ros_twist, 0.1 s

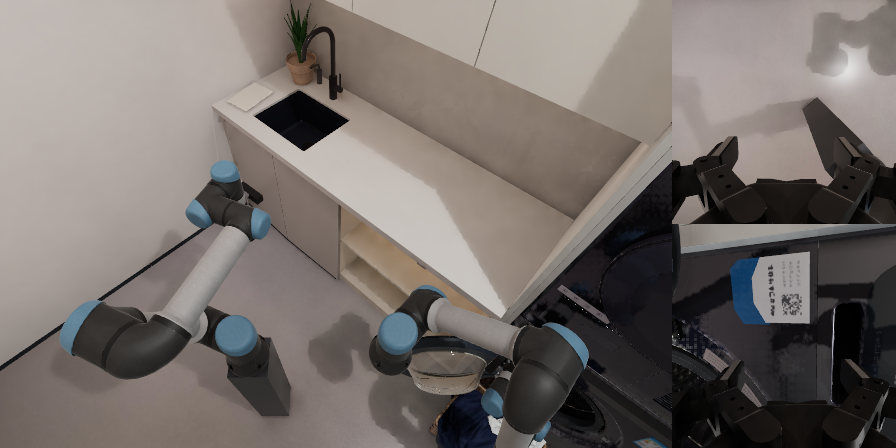R 5 -764 716, 63 -72 -30, 20 -22 95, 85. L 326 255 1067, -2 2 -100, -66 -75 0, 85. Camera -414 -53 2114, 59 -1 -81, -1 -100 0

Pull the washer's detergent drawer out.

right_twist: {linear: {x: 0.026, y: -0.032, z: -0.013}, angular: {x: 0.00, y: 0.00, z: 0.00}}
right_gripper: {position: 0.085}
left_twist: {linear: {x: 0.000, y: 0.000, z: 0.000}, angular: {x: 0.00, y: 0.00, z: 0.00}}
left_gripper: {position: 0.085}
